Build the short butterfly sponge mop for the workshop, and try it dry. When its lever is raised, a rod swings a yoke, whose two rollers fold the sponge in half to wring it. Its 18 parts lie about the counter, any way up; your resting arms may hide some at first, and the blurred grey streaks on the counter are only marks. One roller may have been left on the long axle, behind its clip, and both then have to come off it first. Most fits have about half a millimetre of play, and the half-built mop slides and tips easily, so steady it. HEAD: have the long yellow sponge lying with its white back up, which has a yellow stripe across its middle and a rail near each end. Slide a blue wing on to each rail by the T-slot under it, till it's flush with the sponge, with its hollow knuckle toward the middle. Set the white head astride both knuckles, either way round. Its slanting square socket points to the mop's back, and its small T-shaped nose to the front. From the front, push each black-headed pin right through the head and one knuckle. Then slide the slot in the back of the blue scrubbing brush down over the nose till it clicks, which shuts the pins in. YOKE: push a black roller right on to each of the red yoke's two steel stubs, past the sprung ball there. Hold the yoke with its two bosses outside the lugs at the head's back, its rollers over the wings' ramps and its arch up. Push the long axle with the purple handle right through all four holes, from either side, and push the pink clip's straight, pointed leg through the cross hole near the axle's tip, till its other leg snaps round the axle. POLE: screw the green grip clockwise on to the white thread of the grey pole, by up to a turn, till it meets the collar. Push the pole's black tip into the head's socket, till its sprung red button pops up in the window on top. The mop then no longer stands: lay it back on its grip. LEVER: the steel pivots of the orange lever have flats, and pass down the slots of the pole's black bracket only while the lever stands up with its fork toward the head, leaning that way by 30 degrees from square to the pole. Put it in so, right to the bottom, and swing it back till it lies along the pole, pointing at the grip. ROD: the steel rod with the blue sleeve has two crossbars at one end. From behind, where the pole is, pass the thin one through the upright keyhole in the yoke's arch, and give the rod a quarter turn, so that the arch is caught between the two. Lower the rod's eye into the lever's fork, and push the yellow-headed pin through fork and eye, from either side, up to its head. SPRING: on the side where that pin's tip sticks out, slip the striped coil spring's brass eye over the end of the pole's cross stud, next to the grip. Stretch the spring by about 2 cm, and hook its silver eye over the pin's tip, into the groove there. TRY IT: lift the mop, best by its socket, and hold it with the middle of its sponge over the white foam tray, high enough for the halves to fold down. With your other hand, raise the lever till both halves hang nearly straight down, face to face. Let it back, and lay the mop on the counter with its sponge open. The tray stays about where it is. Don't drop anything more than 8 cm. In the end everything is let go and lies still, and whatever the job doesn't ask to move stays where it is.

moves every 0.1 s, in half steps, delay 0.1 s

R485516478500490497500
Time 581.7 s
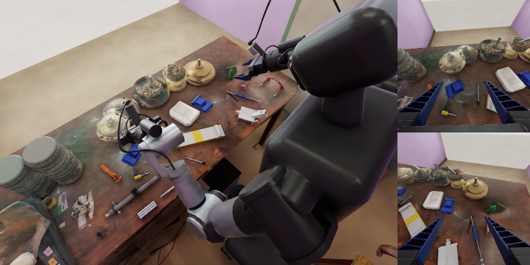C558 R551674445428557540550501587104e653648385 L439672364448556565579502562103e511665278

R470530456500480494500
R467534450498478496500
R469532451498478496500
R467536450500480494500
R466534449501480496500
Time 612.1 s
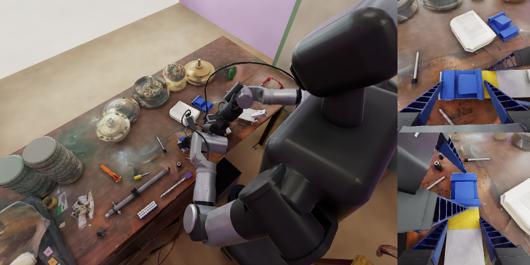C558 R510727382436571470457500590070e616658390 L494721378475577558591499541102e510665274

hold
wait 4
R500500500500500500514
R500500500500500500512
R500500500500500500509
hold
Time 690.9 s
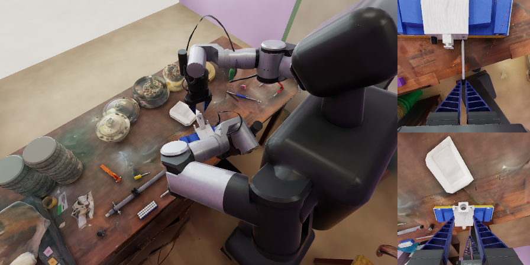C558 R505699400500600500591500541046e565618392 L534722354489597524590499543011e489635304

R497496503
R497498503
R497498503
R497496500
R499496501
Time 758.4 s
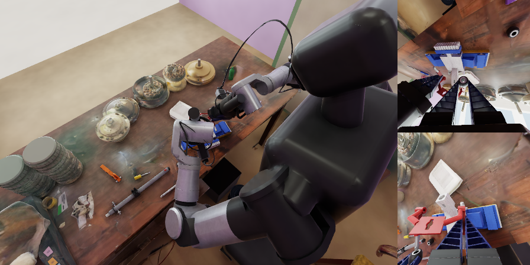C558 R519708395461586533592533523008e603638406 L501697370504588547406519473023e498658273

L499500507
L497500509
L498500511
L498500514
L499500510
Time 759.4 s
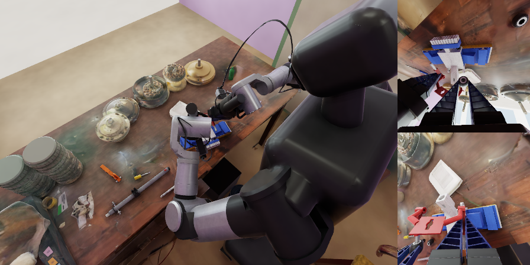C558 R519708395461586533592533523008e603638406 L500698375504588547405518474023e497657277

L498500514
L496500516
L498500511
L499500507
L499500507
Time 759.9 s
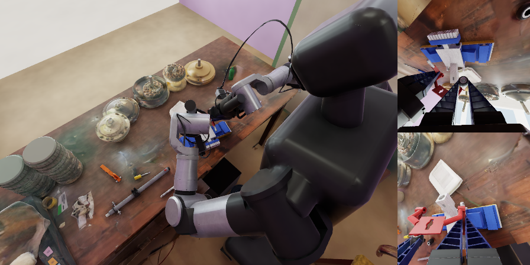C558 R519708395461586533592533523008e603638406 L499698378504588547405518474023e497657280

L500500506
L500500500
hold
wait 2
L500500500500500500514
L500500500500500500512
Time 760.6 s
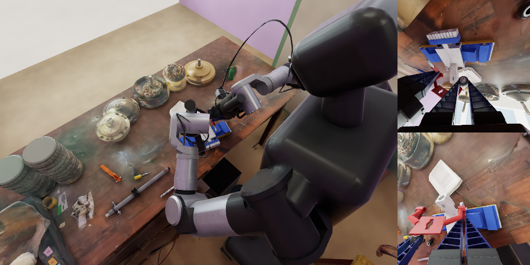C558 R520708395462586533592532523008e603638406 L499698378504588547405518474024e497656280

L500500500500500500509
hold
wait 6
L498474487
L496446472
L486448465492498500500
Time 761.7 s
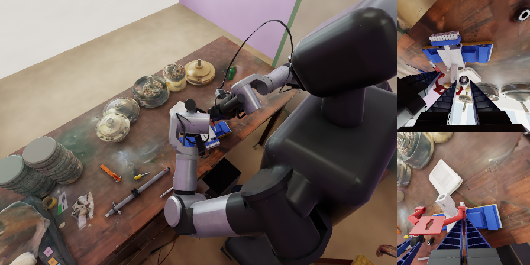C558 R519708395461586532592533523008e603638406 L499696376505589546405518474033e496655280

L480464460482498499500
L472488457474498498500
L465508456469498498500
L462526456466496498505e462452517
L460536457466498498505e462450517
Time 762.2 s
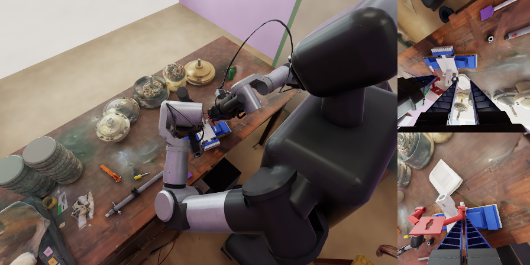C558 R519708395461586532592533523008e603638406 L493692364506596526406514469034e490649283

L460546457466498498506
L466552460467496497500
L478538474477498498500
L481540477480498498500e486472517
L481546474477498498500e487468523
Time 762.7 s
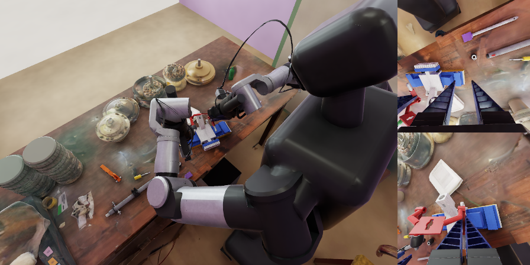C558 R519708395461586532592533523008e603638406 L485703355508600500407507465041e486642288

L474544470477498501500
L488524486487500499500
L493520490490498499500
L493524488490498499500e498484517
L494526486489500500500e496482516
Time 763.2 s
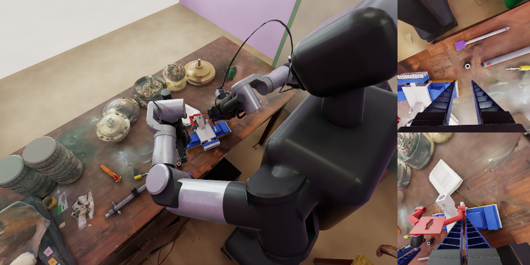C558 R519708395461586532592533523008e603638406 L482712350509599486407504464041e485638293

L488518489490500502500
L496514493493500499500
L497512494494498500500
L497512494494498500500
L497512494496500499500
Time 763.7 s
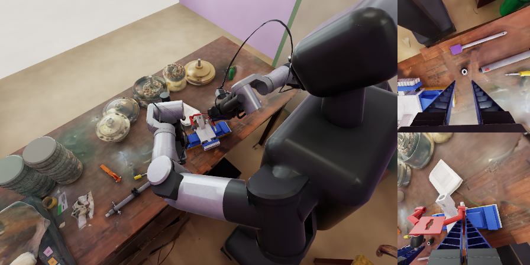C558 R519708395461586532592533523008e603638406 L480716347509597479407501463041e486636297

L497512494496500499500e499486513
L497510497e496484513
L491502497
hold
hold
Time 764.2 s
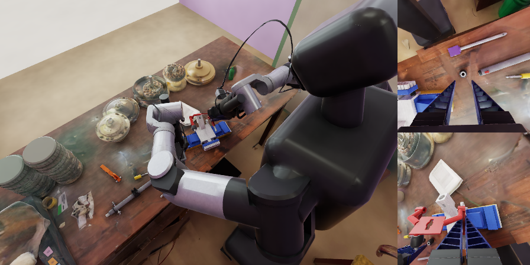C558 R519708395461586532592533523008e603638406 L480718346510597476407500463041e486634298

hold
L503516497
L505528494497500500500
L507532490
L504518496
L503516494
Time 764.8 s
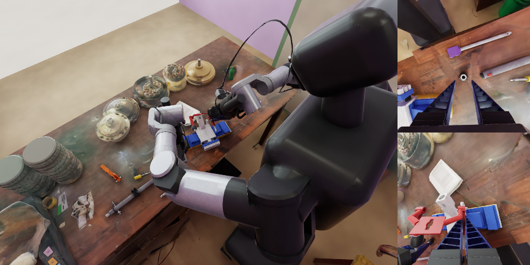C558 R519708395461586532592533523008e603638406 L480722345510596475407500463041e487636299

L503518497
L503518494
L503516494
L503514497
L503512497
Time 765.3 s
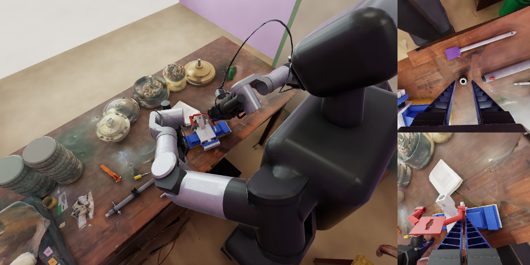C558 R519708395461586532592533523008e603638406 L481726344510596475407500463041e488637299

L503512497
L503510497500500500460
L501504499500500500460
L501502499500500500473
L501502499500500500477
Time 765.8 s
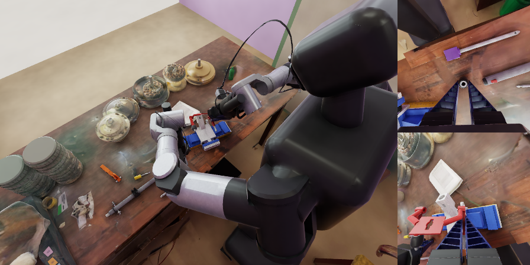C558 R519708395461586532592533523008e602638406 L481728344510596475407500463023e488638298

L500502500500500500477
L500502500500500500477
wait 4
R475476482489500503494 L501478501501500501490
R449452466478502506494 L503454500504500501490
R432456464476502511494 L510450507514504505490
R435478464479502508494 L516460512523508511490
R451490470483502506494 L517472511522508509490
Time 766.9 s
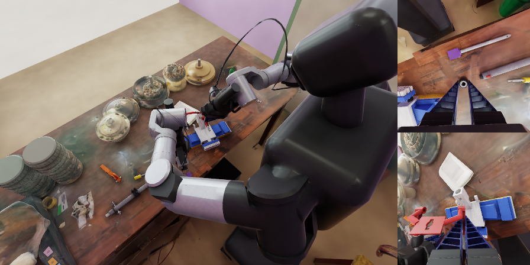C558 R510701388458589520591539517008e598637406 L481720344506598481407498463023e484636292

R450506472482502508494 L520472511522508509490
R449524469478502506494 L522468509523508511490
R460524473482502505494 L520472508520508508490
R481514491492502500494e491518483 L523470511526508510490
R497504497e498512490 L527466512532510513490
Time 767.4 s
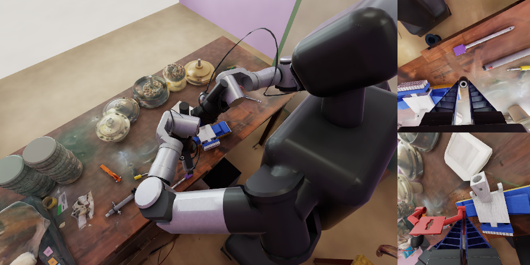C558 R498704381453588507588546509008e592639402 L485713347495600501405496469023e480636279

L537464510532512513490
L537466513533510514490
L539470514533512514490
L540474510530512515490
L539476511532510513490
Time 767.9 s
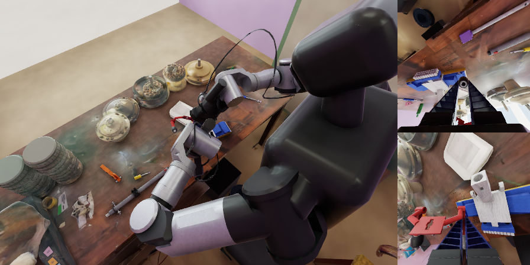C558 R498704380454589506589546508008e592641401 L492704351482593532404490475023e480637266

L537478513532510513490
L536480514529510513490e537544452
L536482517530510512490e545550449
L522492509519506504490
L517496508514506505490
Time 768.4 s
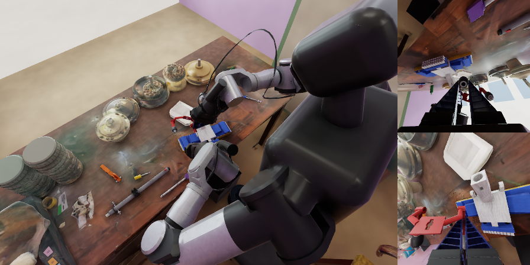C558 R498704380454589506589546508008e592641401 L500699355475578557403484480023e487645255

L513490518520506511490
L520496513519506506490e537530472
L511498505509502503490e528522479
L503500506507500504490
L502494513511502505490
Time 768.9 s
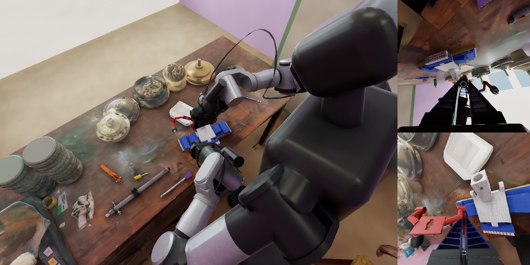C558 R498704380454589506589546508008e592641401 L503697359473568568404480481023e493649249

L506500508510502504490
L505498510510502504490
L506498511510504504490
L505500510510502504490e525516485
L504502504e522514488
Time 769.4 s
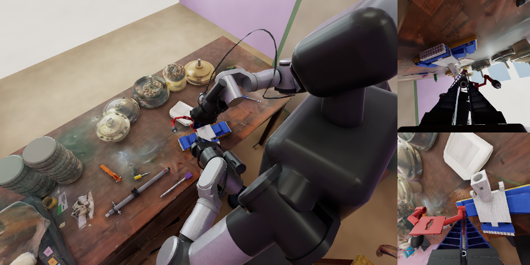C558 R498704380454589506589546508008e592641401 L504696362472559576404477482023e496651247

hold
L496498502
hold
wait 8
L499502504
L497502509
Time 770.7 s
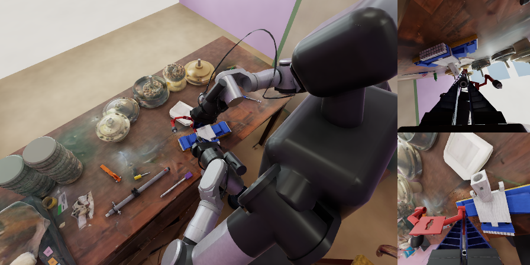C558 R498704380454589506589546508008e592641401 L504696362471558576404477481023e498653246

L496502510
L496502510
L498504511e509510505
L496504513e510512507
L496506510
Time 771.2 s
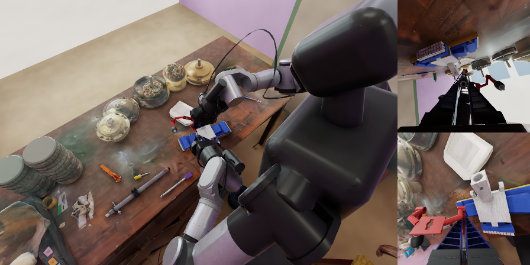C558 R498704380454589506589546508008e592641401 L503697365471558577404477482023e499654248

L496506513
L495506514
L495506511
L496506510
L496506513
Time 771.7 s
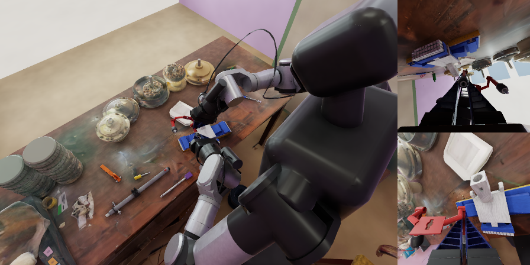C558 R498704381454589506589546508008e592641401 L502698368471558577404477481023e499656250

L496506513
L495506511
L496506510
L497504509
L499502504
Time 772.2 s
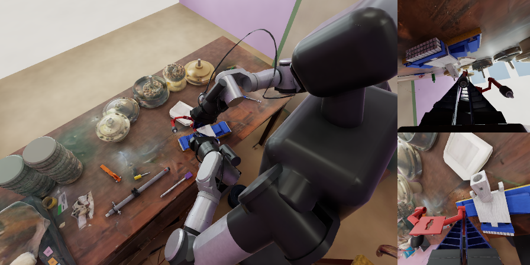C558 R498704381454589506589546508008e592641401 L501699371471558577404477481023e499656253

hold
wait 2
L500502500500500500514
L500502500500500500512
L500500500500500500509
hold
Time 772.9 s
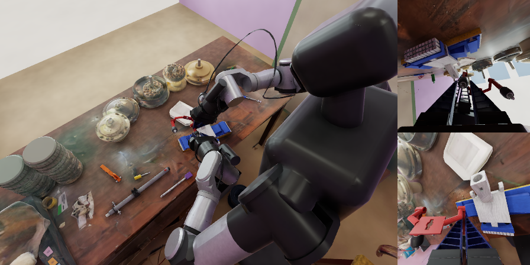C558 R498704381454589506589546508008e592641401 L501700371471558576404477481033e499656253

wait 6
L509482476
L517464453499502501500
L510470457493508510500
L501480476489512517500
L491488489485516522500
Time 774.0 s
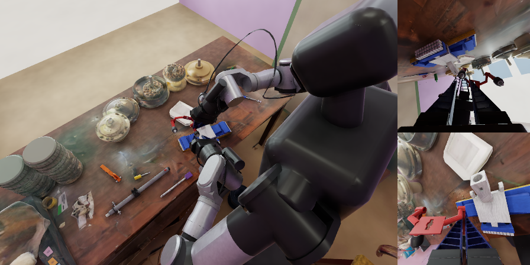C558 R498704381454589506589546508008e592641401 L503694365471559576405472486034e497653249

L487490496482520525500
L483492498481520526500
L484494499481520526500e474478519
L486496498481522526500e476478516
L483494498482522525500
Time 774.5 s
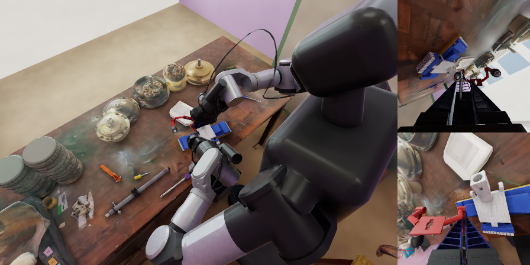C558 R498704381454589506589546508008e592641401 L499693363470564570414450509034e488646253

L483494498482522525500
L484496496481522523500
L484496496481522523500
L484496496481524523500
L486500495481524523500
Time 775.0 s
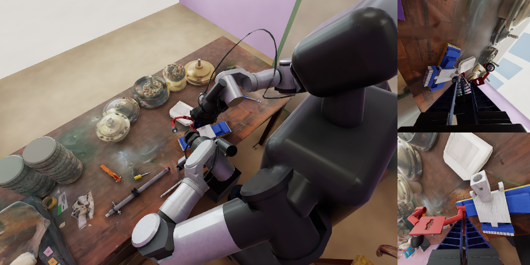C558 R498704381454589506589546508008e592641401 L495691362470570565431437536034e481637258

L483500495481524523500e486478512
L483502495481524523500e488478510
L480498498482524522500
L484502493481526520500
L484500493484526520500
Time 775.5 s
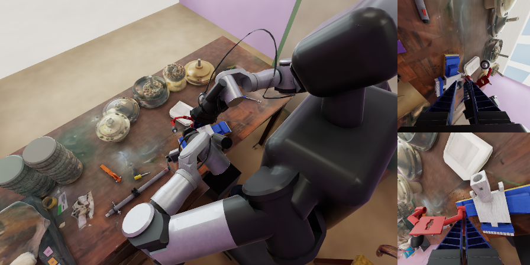C558 R498704381454589506589546508008e592641401 L492691361470575560457434561034e477630262

L484502493484526520500
L486504492481526520500
L486504492482526519500
L484504493482526519500
L486504492481526518500
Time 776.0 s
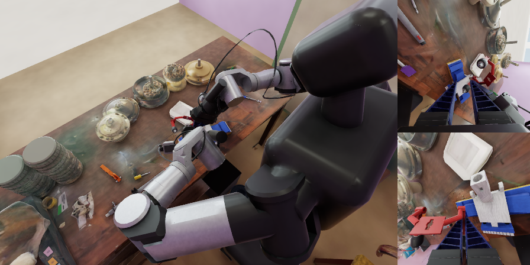C558 R498704381454589506589546508008e592641401 L489692359471578555487440579034e474622265

L487504493481528518500e496486507
L486506492484528518500e497490503
L488504492485526516500
L490506490483528515505
L488508492483530515505
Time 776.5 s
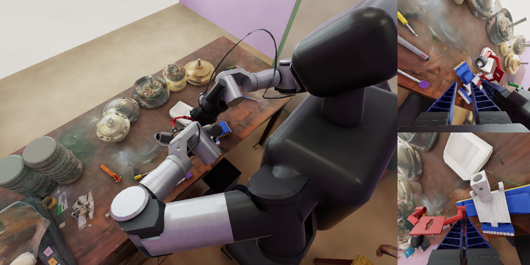C558 R498704381454589506589546508008e592641401 L487693357472582549519454587035e472617267

L487508491483530515500
L488508489482530513500
L491508489482530513500
L491508489483528515500
L491510489483530512500
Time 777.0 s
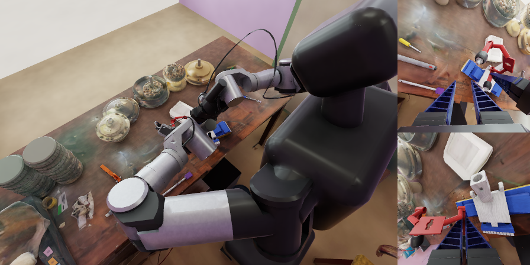C558 R498704381454589506589546508008e592641401 L485695355475586544549472583038e471612270

L493510488483532512500
L491510489485530510500e500498503
L493512488483530509500e500502503
L494512489485530510500
L497510489486532509500
